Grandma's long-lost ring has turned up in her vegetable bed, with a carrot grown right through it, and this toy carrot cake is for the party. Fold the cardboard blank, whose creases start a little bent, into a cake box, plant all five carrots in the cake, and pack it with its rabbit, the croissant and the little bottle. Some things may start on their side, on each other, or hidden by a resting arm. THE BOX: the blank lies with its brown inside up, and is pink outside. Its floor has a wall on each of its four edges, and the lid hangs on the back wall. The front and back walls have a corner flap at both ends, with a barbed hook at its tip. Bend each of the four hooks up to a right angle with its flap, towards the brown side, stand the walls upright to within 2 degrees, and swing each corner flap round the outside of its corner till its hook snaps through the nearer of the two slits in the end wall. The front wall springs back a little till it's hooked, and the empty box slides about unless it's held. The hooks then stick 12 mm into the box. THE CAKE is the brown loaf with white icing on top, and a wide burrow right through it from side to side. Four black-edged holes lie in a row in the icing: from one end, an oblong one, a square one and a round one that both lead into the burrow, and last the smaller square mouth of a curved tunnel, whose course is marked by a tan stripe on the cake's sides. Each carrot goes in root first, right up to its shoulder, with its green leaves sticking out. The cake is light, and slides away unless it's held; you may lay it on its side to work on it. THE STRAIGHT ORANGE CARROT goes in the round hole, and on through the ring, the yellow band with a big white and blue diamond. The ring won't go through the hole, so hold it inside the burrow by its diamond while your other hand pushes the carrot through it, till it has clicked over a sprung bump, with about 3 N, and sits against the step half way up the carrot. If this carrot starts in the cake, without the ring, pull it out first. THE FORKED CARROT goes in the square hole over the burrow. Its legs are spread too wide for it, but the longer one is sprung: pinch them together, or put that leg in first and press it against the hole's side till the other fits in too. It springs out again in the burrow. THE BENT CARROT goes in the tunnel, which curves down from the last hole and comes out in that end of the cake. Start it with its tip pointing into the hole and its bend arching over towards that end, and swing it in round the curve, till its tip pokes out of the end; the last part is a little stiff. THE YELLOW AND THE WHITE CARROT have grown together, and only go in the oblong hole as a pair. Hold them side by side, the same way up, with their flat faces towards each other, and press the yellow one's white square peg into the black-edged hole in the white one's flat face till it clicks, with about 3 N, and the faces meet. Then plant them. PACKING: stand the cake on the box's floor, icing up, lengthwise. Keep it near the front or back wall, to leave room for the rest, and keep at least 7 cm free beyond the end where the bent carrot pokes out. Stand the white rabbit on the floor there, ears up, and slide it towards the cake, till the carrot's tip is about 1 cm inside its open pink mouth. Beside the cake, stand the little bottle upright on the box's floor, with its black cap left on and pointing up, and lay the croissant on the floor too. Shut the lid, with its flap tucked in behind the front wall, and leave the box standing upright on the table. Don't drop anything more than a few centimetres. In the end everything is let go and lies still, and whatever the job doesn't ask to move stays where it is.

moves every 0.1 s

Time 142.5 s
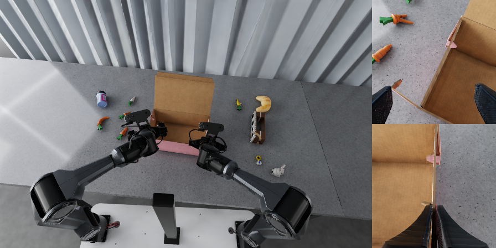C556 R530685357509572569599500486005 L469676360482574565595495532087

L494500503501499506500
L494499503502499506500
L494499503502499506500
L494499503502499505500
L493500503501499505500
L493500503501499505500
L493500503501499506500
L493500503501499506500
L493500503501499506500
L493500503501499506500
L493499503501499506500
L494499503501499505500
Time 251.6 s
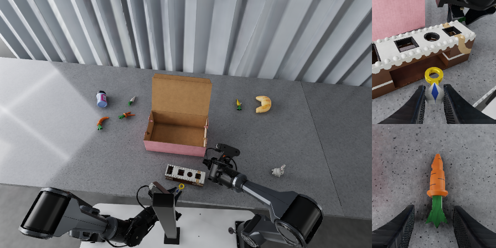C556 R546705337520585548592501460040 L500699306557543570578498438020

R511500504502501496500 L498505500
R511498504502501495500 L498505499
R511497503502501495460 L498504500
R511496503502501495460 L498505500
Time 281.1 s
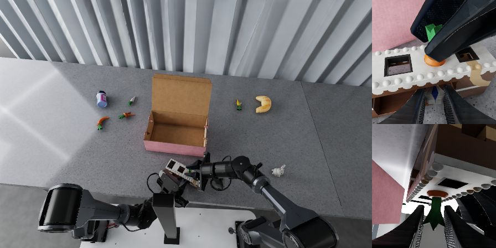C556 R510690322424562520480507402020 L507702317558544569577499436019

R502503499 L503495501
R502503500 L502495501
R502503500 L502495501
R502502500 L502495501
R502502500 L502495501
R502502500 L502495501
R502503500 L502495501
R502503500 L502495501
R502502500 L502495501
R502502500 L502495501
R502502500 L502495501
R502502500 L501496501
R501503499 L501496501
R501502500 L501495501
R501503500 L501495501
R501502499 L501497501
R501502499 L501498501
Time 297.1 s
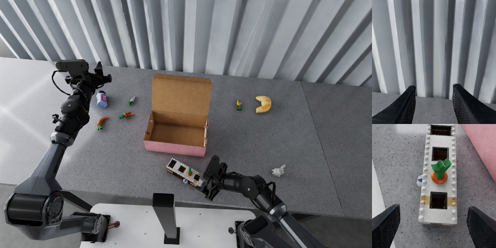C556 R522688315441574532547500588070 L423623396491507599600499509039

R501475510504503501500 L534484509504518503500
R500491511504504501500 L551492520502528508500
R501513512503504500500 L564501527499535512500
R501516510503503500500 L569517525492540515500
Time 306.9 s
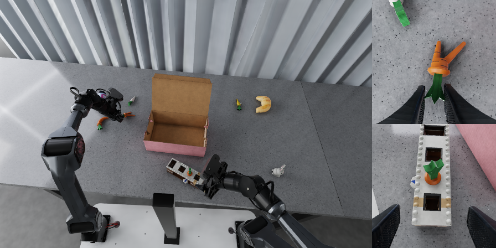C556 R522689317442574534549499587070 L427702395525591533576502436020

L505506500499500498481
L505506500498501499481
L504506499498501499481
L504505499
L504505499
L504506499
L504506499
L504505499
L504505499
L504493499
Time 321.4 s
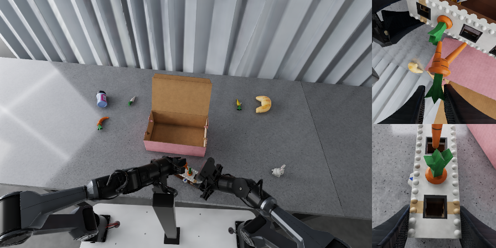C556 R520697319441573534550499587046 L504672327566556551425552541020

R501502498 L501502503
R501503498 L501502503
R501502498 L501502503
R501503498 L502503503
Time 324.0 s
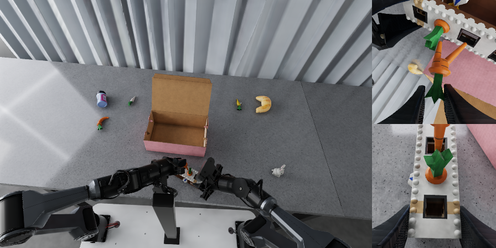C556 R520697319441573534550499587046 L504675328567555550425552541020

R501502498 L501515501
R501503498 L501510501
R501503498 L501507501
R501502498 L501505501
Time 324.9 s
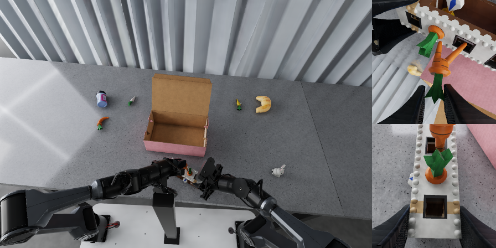C556 R520697319441573534550499587046 L504677328566555550425551543020

R501503498 L492503505504499509490
R501503498 L491501506504499510490
R501502498 L491500506504499510490
R501503498 L491500506505499510490
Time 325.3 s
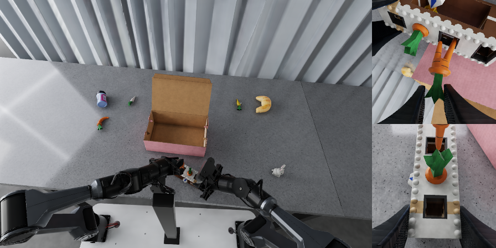C556 R520697319441573534550499587046 L501677330561559553421543544020

R501502498 L494500504503499507490
R501502498 L495501503502499505490
R501503498 L496501502502499504490
R501502498 L497501502501499504490
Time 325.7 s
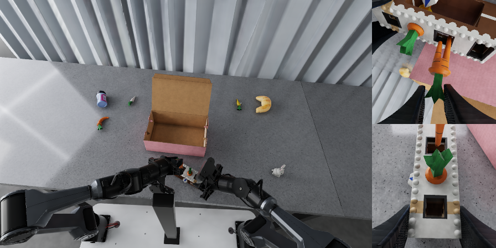C556 R520697319441573534550499587046 L500677330560559554420540545020

R501502498 L497501502501499503490
R501503498 L497500503501499503490
R501503498 L497501502501499503490
R501502498 L497501502501499503490
R501502498 L497501502501499503490
R501502498 L497501502501499503490
R501503498 L497501502501499503490
R501503498 L497501502501499503490
R501502498 L497501503501499503490
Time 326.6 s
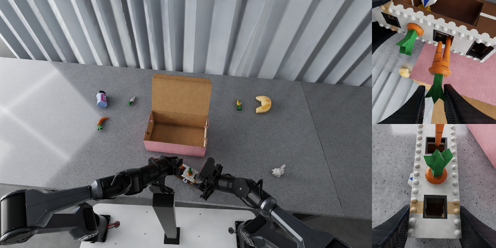C556 R520697319441573534550499587046 L500677330559560555419539545020

R501502498 L497501502
R501503498 L498501502
R501502498 L498501502
R501502498 L498501502
R501502498 L498501501
R501503498 L499501501
R501502498 L499501501
R501502498 L498501502
R501503498 L498501502
R501502498 L498501502
R501502498 L499501501
R501503498 L499501501
R501502498 L499502501
R501502498 L498502502
R501503498 L498501502
R501503498 L498502501
R501502498 L499503501
R501502498 L499504501
R501502498 L499508501
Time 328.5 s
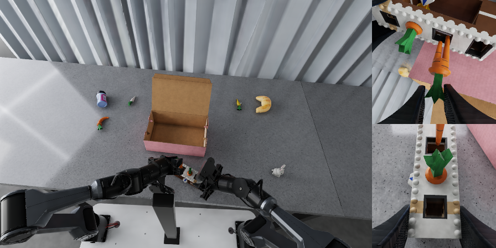C556 R520697319441573534550499587046 L500677330558559555419538545020

R501503498 L499512501
R501503498 L500513499502500505490
R501502498 L502514497504500508490
R501502498 L503513495506500511490
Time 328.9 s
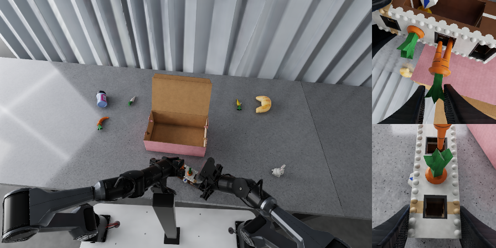C556 R520697319441573534550499587046 L502679329558559556419535547020

R501503498 L502512496508499513490
R501503498 L500512499507498512490
R501502498 L498513502506497509490
R501502498 L498515503504497507490
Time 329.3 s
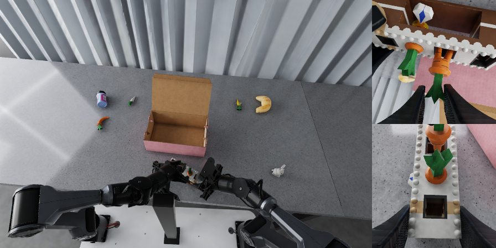C556 R520697318441573534550499587046 L504682328553560560416524549020

R501503498 L498517503503497506490
R501503498 L497518501503498506490
R501502498 L497518500502499505490
R501502498 L497515499502500505490
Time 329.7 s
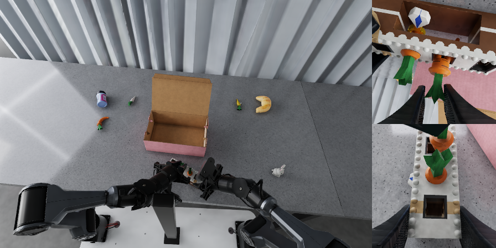C556 R520697319441573535550499587046 L504684328551559563415522548020

R501503498 L497514499501500505490
R501503498 L496514499500500505490
R501502498 L496514499500499505490
R501502498 L496514499500500505490
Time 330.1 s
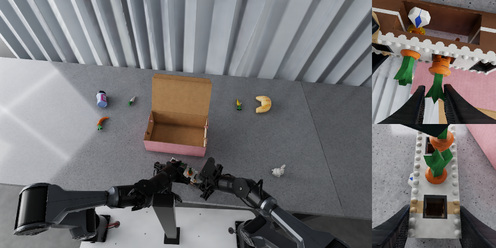C556 R520697319441573535550499587046 L505684328551559563415521548020

R501503498 L496514499500500505490
R501503498 L496514499500500505490
R501502498 L496514499500500505490
R501502497 L496514499499499505490
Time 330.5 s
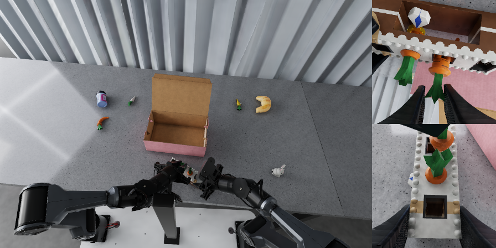C556 R520697319441573535550499587046 L505684328551558563415521549020

R500503497 L495514499499499505490
R500503497 L496514499500500505490
R500502497 L496514499500500505490
R500502497 L496512498499500504490
R500502497 L496511498499500504490
R500502497 L496507497500500503490
R500502497 L496502496500501502490
R500502497 L496501496
R500502497 L497499496
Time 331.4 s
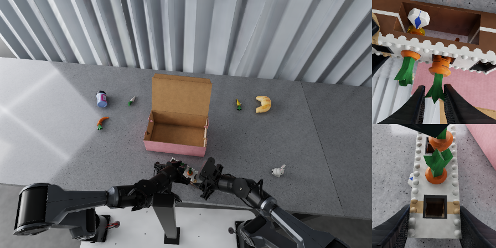C556 R520697319441573535550499587046 L505684328551559563415520549020

R500502497 L497499497
R500502497 L497499497
R500503497 L497499498
R500502497 L498498498
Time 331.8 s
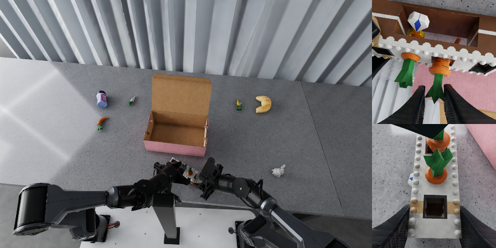C556 R520697319441573535550499587046 L504684328550560562415520549020

R500502497 L498499498
R500502498 L498500498
R500502498 L498503498
R500502497 L498506498
R500503497 L498509498
R500502497 L498512499
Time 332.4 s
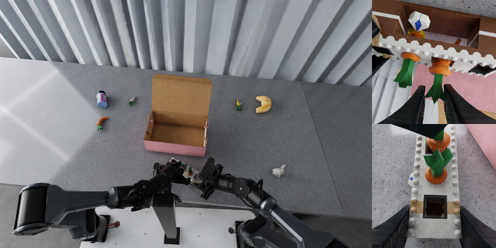C556 R520697319442573535550499587046 L504684328551559563415522548020

R500502497 L498514499
R500503497 L498515498
R500503497 L498514498
R500503497 L497514498500501503490
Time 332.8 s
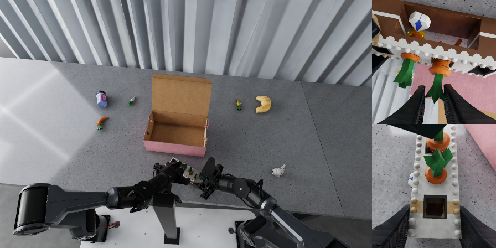C556 R520697319442573535551499586046 L504684328552557564415523548020

R500503497 L497514498500501503490
R500502497 L497514497499501504490
R499502496 L497514497499501504490
R499503496 L497514497499501504490
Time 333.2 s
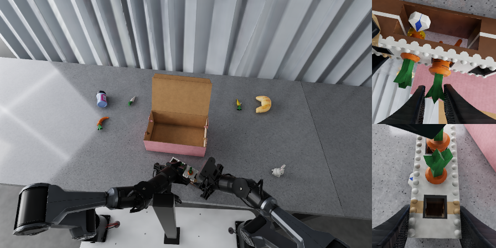C556 R520697319442573535551499586046 L504685328552557564416523549020

R499502496 L497514497499501504490
R500502496 L497514497499501504490
R500502496 L497514497499501504490
R499503496 L497514497499501504490
R499502496 L497514497499501504490
R499502496 L497514497499501504490
R499503496 L497514498499501504490
R500502496 L496514498499501504490
R500502497 L495513498499501504490
R499502496 L494513498499501504490
R499503496 L493513498499501504490
R499503496 L492512498499501504490
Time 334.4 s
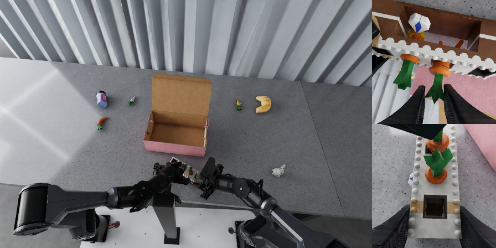C556 R520697319442573535551499586046 L504685328553557563416523549020

R499502496 L492511499500500505490
R499502496 L492510499500500505490
R499503496 L492510499500500504490
R499503496 L491510499500499504490
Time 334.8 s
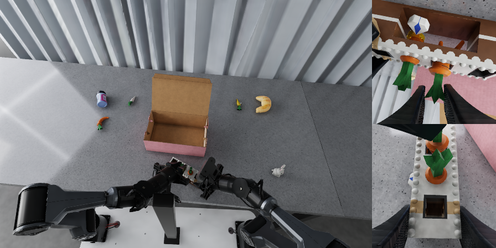C556 R520697319442573535551499586046 L504685328553557563416523550020

R499502496 L491510499500499504490
R499502496 L492510499500499504490
R500502496 L492510499500499504490
R500503496 L491510499500499504490
R499503496 L491510499500499504490
R499502496 L492510499500499504490
R499502496 L492510499500499504490
R499502496 L491510499500499504490
R499503496 L491510499500499504490
R499503496 L492510499500499504490
R499502496 L491510499500499504490
R500502496 L491510499500499504490
R500502496 L492510499500499504490
R499503496 L491510499500499504490
R499503496 L491510499500499504490
R499502496 L492510499500499504490
R499502496 L492510499500499504490
R499503496 L491510499500499504490
R499503496 L491510499500499504490
R499502496 L491510499500499504490
R499502496 L492510499500499504490
R499503496 L491510499500499504490
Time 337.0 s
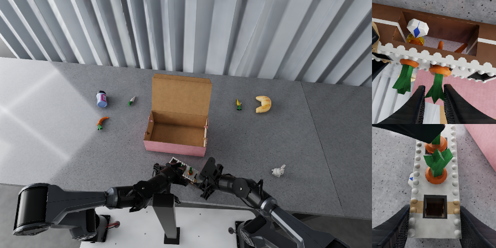C556 R520697319442573535550499586046 L504686328553558562417523550020

R500502497 L493507500500499503490
R500503497 L494506500
R500503497 L494505501501499503490
R500503497 L494505501501498503490
R500503497 L493505501501498503490
R500503497 L494505501500499503514
R500503497 L494505501500499503514
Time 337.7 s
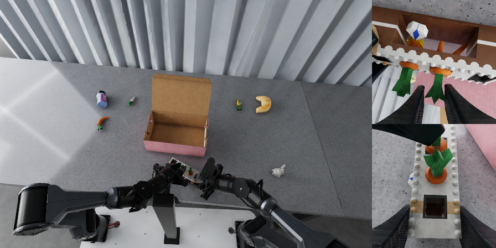C556 R520697319442573535550498587046 L504687327553559561417523551026

R500503497 L494505501501499503510
R500503497 L494502503502498502500
R500503497 L495501503502498502500
R500503497 L495500504502498502500
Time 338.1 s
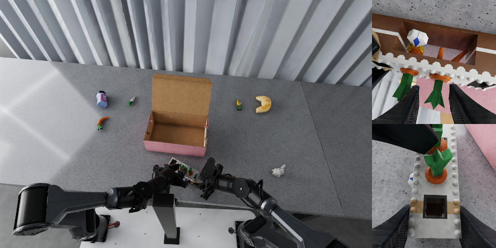C556 R520697319442573535550498587046 L504688326553560560417523551032

R500503497 L494498503502498502500
R500503497 L493497502502498502500
R500503497 L487490494502498502500
R500503497 L482483488502498502500
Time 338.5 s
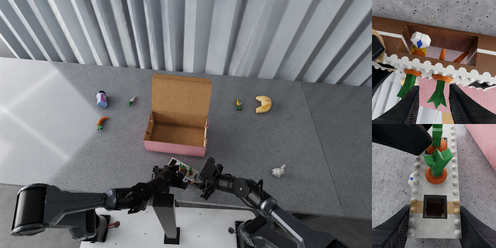C556 R520697319442573535550498587046 L503687324554560559418523552032

R500503497 L481484491502497502500
R500503497 L484489496502497502500
R500503497 L488496501502497503500
R500503497 L491498503503497503500
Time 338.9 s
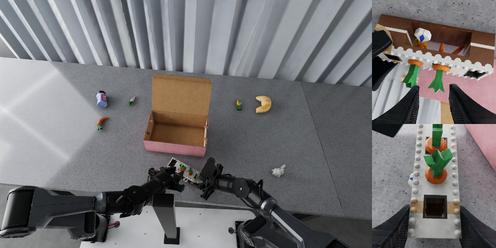C556 R520697319442573535550498587046 L500684321554560560417523551032

R500503497 L492499504503498503500
R500503497 L493498504502498502500
R500503497 L493498505502498502500
R500503497 L494498505502498502500
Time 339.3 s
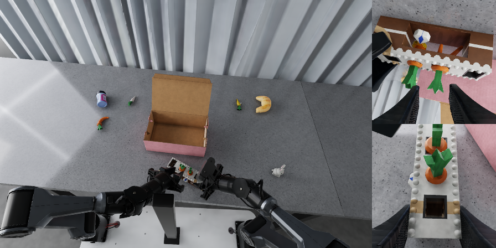C556 R520697319442573535550498587046 L500684321553560560417523551032

R500503497 L494498505502498502500
R500503497 L494498505503498502500
R500503497 L494498505503498502500
R500503497 L494498505502497501500
R500503497 L494498505502498502500
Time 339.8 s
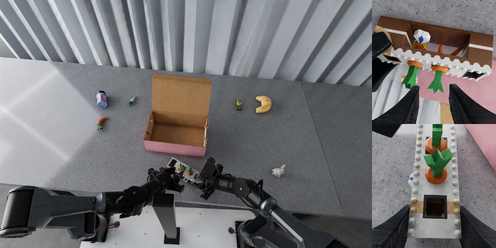C556 R520697319442573535550498587046 L500684321553560560417523551032

R500503497 L494498505503498502500
R500503497 L494498505503498502500
R500503497 L494498505502498502500
R500503497 L494498505502498502500
R500503497 L494498505503498502500
R500503497 L494498505503498502500
